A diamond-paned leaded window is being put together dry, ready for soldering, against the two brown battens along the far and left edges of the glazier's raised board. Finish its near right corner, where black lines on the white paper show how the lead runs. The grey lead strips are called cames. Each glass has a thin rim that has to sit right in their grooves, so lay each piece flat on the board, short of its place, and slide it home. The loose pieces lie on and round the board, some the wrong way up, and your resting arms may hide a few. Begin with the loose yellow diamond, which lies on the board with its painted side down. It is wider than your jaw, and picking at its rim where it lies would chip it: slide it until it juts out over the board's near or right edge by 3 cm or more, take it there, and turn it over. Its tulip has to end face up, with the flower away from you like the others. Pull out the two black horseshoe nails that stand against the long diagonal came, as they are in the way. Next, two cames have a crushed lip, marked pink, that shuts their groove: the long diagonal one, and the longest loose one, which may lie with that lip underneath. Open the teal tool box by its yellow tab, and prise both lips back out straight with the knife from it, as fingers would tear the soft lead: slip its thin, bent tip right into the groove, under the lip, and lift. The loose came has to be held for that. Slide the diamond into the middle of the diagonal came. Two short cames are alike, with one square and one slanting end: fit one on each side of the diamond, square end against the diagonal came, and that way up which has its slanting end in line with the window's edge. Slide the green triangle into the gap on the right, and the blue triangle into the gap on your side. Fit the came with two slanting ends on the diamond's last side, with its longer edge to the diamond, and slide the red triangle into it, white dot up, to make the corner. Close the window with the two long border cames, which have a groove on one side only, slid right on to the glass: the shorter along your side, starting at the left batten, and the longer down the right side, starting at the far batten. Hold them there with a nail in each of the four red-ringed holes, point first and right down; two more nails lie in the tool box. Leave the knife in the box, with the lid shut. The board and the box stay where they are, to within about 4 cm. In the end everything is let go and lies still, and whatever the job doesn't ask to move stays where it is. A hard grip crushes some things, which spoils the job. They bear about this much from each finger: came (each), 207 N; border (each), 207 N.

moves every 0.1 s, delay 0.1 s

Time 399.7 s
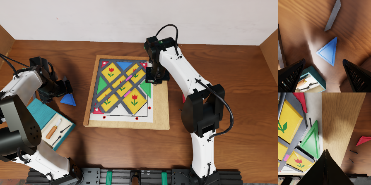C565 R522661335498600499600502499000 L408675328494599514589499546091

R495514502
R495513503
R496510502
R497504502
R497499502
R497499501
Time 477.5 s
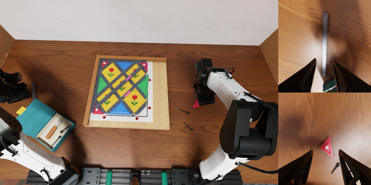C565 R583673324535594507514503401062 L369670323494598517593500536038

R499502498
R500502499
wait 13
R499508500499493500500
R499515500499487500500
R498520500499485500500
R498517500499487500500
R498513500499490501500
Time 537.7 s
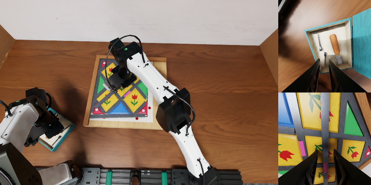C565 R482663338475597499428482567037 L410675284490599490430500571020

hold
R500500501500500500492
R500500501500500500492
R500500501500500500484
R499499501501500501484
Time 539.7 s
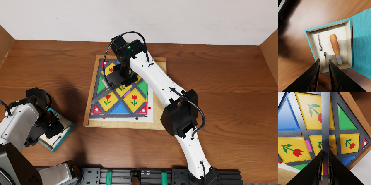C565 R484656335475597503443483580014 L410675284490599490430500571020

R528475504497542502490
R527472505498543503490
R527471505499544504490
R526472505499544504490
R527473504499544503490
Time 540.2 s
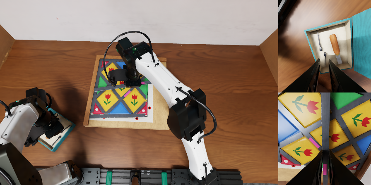C565 R493657334480598504486493599014 L410675284490599490430500571020

R527474505500543503490
R527475504501543503490
R527475504501544504490
R527475504502544504490
R527475504502544504490
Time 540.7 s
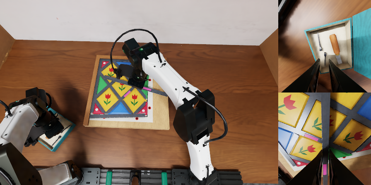C565 R501657333485599507535499594014 L410675284490599490430500571020

R527476504503544503490
R527476504503544503490
R528477504504544503490
R528477504504544503490
R529477504505544503490
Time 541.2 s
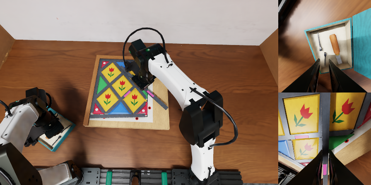C565 R508657331491599509575501566014 L410675284490599490430500571020

R528482504506544503490
R528487504506544503490
R529498504506544503490
R529507504506544503490
R523500503506533502490
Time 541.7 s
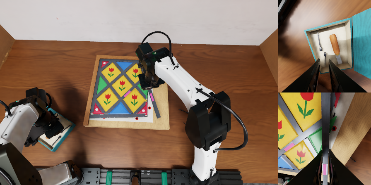C565 R515661332495599513598502522014 L410675284490599490430500571020

R518492501504522500490
R514488501504513500490
R511486502504508500490
R510485503504506500490
R510485504504505500490
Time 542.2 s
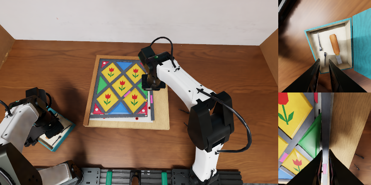C565 R518664331498599514600502502014 L410675284490599490430500571020

R509485503504504500490
R505487502504502500490
R502492500
R501498500
hold
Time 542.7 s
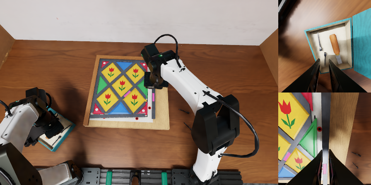C565 R520660332498598518600502498014 L410675284490599490430500571020

R499502500
R499502500
R499502500
R499502500
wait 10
R500508500
R500514500
R500518500
R500518499
R500517499
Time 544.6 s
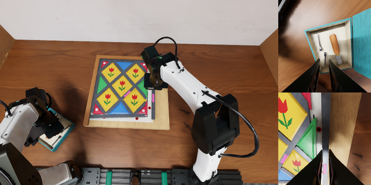C565 R520662332498598519600502498014 L410675284490599490430500571020

R500514499
R500511498
R501511498
R501510501
R501509504
R501508505
R501508508
R501506510
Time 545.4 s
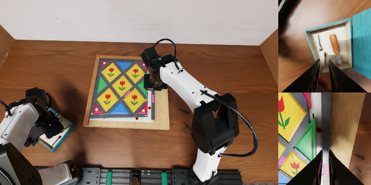C565 R520664333498598519600502498014 L410675284490599490430500571020

R501505511
R502503510
R502502510
R502502510
R502502510
R502502510
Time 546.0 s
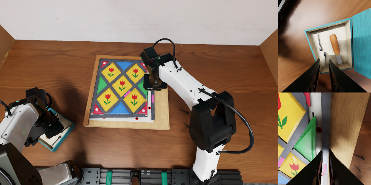C565 R520665333498599516600502499014 L410675284490599490430500571020

R502501509
R502502506
R502502504
R502502503
R502502503
R501499502501500499514
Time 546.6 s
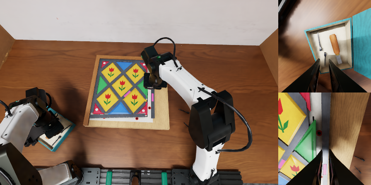C565 R520665334498599517600503499014 L410675284490599490430500571020

R500496500
R500496498
R498494496499500501490
R497495495
R497495495499500501504
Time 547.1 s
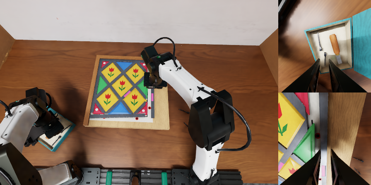C565 R520665336499598519600501498020 L410675284490599490430500571020

R497496494498500501506
R497496494
R497496495
R497497496
R496498497
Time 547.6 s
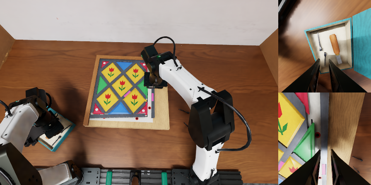C565 R521665335500598518600500498024 L410675284490599490430500571020

R497486499503500503500
R498475502507500505500
R498476502507500504500
R499479501506500504500
R500487499504500502500
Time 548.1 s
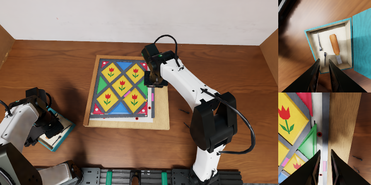C565 R520661336498598521600503498024 L410675284490599490430500571020

R500493499
R509494500495500501492
R518494500488500500492
R523495506484500500487
R522505509484499500489
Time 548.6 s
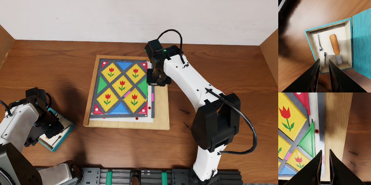C565 R524657335498599514600502496014 L410675284490599490430500571020

R514512506487497500495
R506515504490497500496
R501515502493497500500
R500516501494498500500
R501516500494498500500
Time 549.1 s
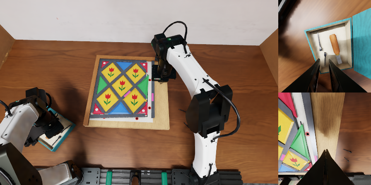C565 R529658337499600501600501496000 L410675284490599490430500571020

R501515501495499500500
R501516501495499500500
R501516500495499499500
R501515500495499499500
R501512500496499499500
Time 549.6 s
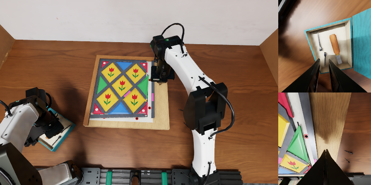C565 R528662337500600497600500497000 L410675284490599490430500571020

R501509500
R501508499
R501508499
R502508499
R501507499
R501504500
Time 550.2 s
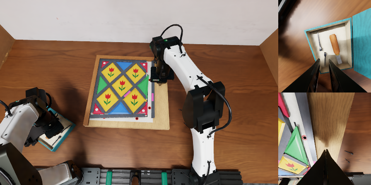C565 R528664337500600495600499498000 L410675284490599490430500571020

hold
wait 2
R495500501501501501500
R489500502503501501500
R484500502504501502500
R480500502504501502500
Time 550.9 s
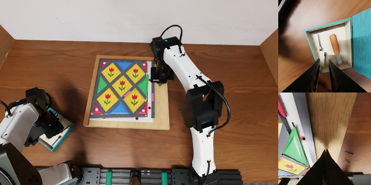C565 R528664338500600495600500498000 L410675284490599490430500571020

R477500499504500502500
R475500499504500501500
R482500498
R484500497502501501500
R484500499503501501500
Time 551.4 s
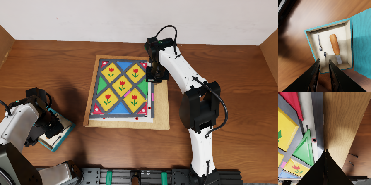C565 R523665339498600499600502498000 L410675284490599490430500571020

R482500499503500501500
R484500498
R485500498502500501500
R484500499503501501500
R482500500503500501500
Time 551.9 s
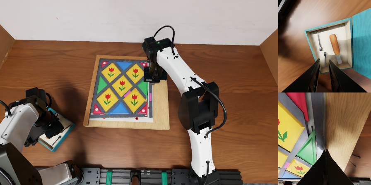C565 R520665339498600501600502498000 L410675284490599490430500571020

R482500499503500501500
R485500499
R488500499
R490500498
R490500498
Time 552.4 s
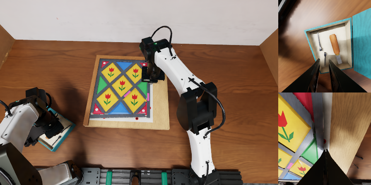C565 R518665339497600503600503498000 L410675284490599490430500571020

R490500498
R490500498
R493500498
R493500498
R493500497
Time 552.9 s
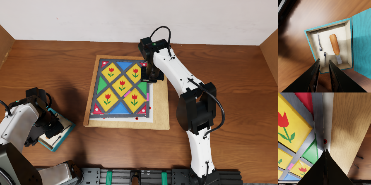C565 R517665340498600504600502497000 L410675284490599490430500571020

R494500498
R494500498
R494500498
R494500498
R492500496
R491500494
R491500494
R491500493499499503500
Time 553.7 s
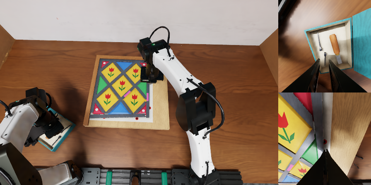C565 R517665340500600505600500497000 L410675284490599490430500571020

R491499493499499504500
R490498493499499504500
R490498493498499504500
R490498493498498504500
R490498493498498504500
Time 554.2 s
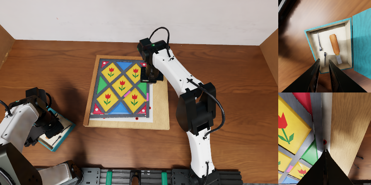C565 R517665340500600506600500496000 L410675284490599490430500571020

R490498493498498504500
R489498492498498504500
R489498490498498504500
R488498489498498504500
R487497488498498504500
R487497488497498504500
R487498488497498504500
R487498488497498505500
R487498488497498505500
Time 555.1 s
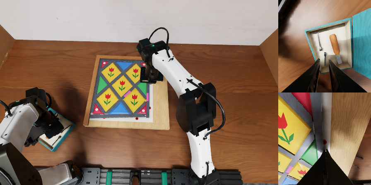C565 R517665340501600507600499496000 L410675284490599490430500571020

R487497488497498505500
R487498488497498505500
R487498488497498505500
R487498488496497505500
R487498488496497505500
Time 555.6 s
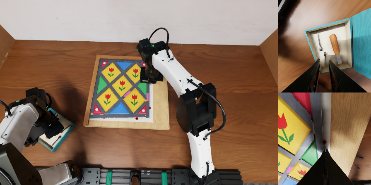C565 R517665340501600507600499495000 L410675284490599490430500571020

R487498488496497505500
R484498488496497506500
R481497488496497507500
R480497488496497508500
R477497488496497509500
R474497487496497510500
R474497487496497510500
R474497487496497510500
R474497487496497510500
R474497487496497510500
R474497487496497510500
R474497487496496510500
R474497487496496510500
R474497487496496510500
R474497487496496510500
R475497485495496510500
R475497482494496510500
R475497479493496510500
R476497476493497509500
R476497477493497510500
R477496479493497509500
R478496482494497509500
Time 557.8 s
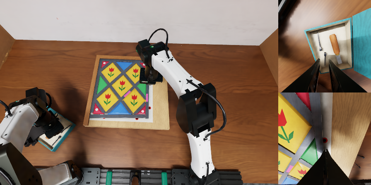C565 R516665339501600506600499494000 L410675284490599490430500571020

R478496482494496509500
R478496482494496509500
R478496482494496509500
R478496482494496509500
R478496482494496509500
R484496485495497508500
R489496488496498506500
R495495490497498505500
R500495493498499503500
R505495496499499502500
R511495499499500500500
R510495499
R509495499
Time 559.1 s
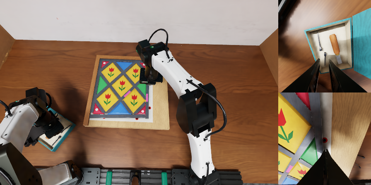C565 R516665338501600506600499494000 L410675284490599490430500571020

R512489485502498501500
R516483472504497502500
R516479472504497501500
R512479469504497500500
R507485466504498500500
R508489463503498499500
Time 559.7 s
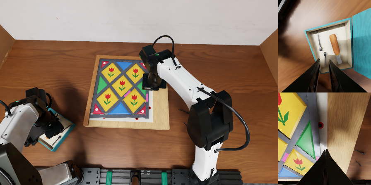C565 R518663328498600510600503497000 L410675284490599490430500571020

R507490463504500499500
R507491461504501499500
R507492461504502498500
R507493462504503498500
R508494462505503497500
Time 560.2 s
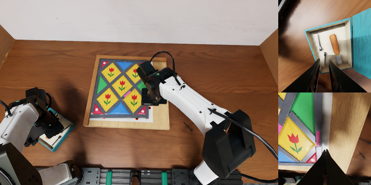C565 R517662311496599511600504501000 L410675284490599490430500571020

R509495464505503497500
R507494465505504497500
R507495469505504497500
R506496473505504497500
R508496485504505497500
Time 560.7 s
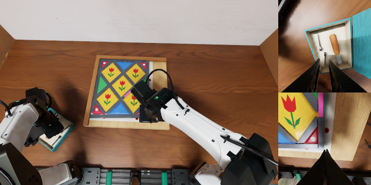C565 R514662292496599514600504502000 L410675284490599490430500571020

R504497493504505497500
R501499497504504497500
R500500497503503497500
R502500499503503497500
R506500501503503496500
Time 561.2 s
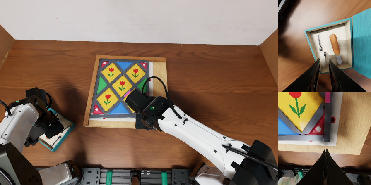C565 R511662289495599515600505500000 L410675284490599490430500571020

R508501503503503496500
R510500505502503496500
R511504506502502496500
R511507506502502495500
R512509506502502495500
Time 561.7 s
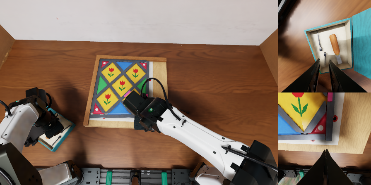C565 R510662288494598516600506499000 L410675284490599490430500571020

R513512505501502494500
R513511505501501495500
R513508505501501495500
R514506504501501495500
R513504504501501495500
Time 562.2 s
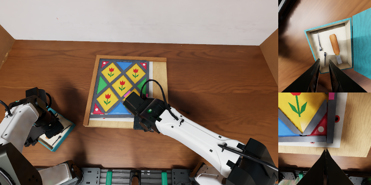C565 R509664289494598517600506499000 L410675284490599490430500571020

R513504504501501495500
R513503504501501495500
R513503504501501495500
R511503504501501495500
R510502504500501496500
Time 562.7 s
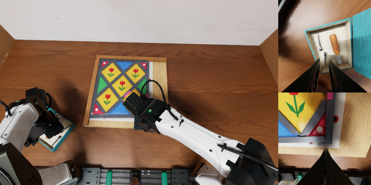C565 R510665289496598518600505499000 L410675284490599490430500571020

R507502502
R504500501
hold
R500500503
R500500507
